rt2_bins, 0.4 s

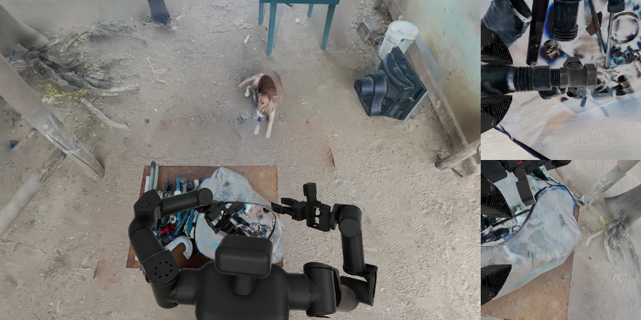R 381 -140 271, 45 66 -60, 52 -74 -43, 59. L 212 18 96, -49 -50 -72, -38 -62 69, 38. Camera -86 -3 1465, 50 3 -87, 4 -100 -1

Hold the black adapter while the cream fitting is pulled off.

0 114 161 133 142 141 121 114 139 138 149 119 119 153 255
